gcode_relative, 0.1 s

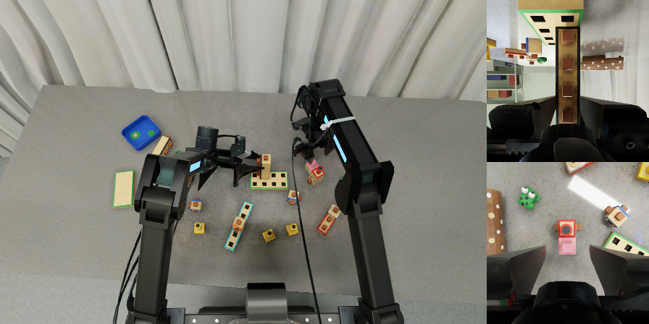R 448 -184 137, -21 -14 -97, -45 89 -3, 54. L 445 -10 111, -3 -97 -25, 100 -3 0, 32. Camera 55 30 936, 43 1 -90, -1 -100 -2

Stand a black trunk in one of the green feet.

T1 G91 G1 X-0.4 Y0.0 Z0.0 A0.0 B0.0 C0.0 S53.7
T2 G91 G1 X-0.9 Y-0.4 Z-1.4 A0.0 B0.2 C0.1 S48.2
